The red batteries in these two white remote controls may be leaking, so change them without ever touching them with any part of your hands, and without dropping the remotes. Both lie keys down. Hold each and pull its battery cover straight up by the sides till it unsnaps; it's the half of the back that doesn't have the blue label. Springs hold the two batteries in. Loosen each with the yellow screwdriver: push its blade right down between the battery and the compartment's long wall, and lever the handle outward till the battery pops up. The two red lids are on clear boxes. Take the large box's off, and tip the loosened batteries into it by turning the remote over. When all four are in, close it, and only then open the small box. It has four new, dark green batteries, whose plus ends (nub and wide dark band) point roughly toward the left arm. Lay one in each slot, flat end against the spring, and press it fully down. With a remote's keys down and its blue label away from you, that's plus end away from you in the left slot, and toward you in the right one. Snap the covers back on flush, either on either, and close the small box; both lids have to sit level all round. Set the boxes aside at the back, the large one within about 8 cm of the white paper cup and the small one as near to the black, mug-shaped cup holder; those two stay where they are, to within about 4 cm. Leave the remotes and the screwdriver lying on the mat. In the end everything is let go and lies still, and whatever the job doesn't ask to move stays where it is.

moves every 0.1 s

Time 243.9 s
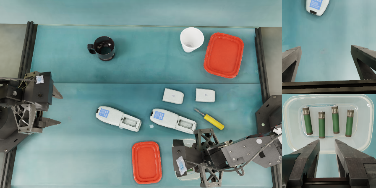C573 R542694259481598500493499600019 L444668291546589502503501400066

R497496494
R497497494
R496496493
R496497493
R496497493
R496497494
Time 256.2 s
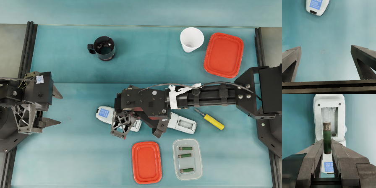C573 R487696290489599501467497406009 L444668291546589502503501400066

R507513498500499496492
R506513498500500497492
R505512498
R504509498
R503506498
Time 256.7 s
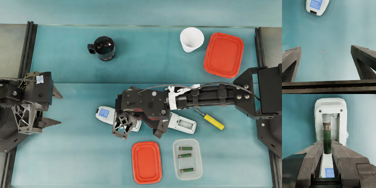C573 R489698290492600501467498406009 L444668291546589502503501400066

R501504499
R501502498
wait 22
R500500500
R501500500
R502500499
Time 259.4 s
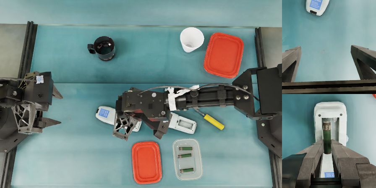C573 R489699290493600501467498406009 L444668291546589502503501400066

R503500500
R503498499
R503498499
R501497499
R500497500
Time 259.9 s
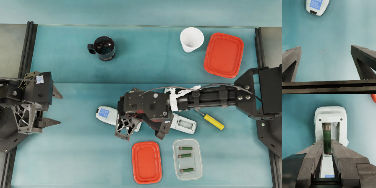C573 R491700289493600501467498406009 L444668291546589502503501400066

hold
R500498500
R500498500
R499498500
R499498500500500500514
R500498499500500500506
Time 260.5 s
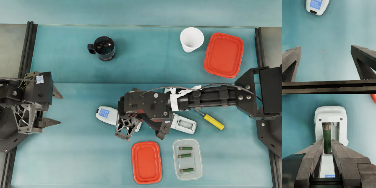C573 R491699289493600501467498406014 L444668291546589502503501400066

hold
hold
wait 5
R500497501
R499493501
R500491501499500497500
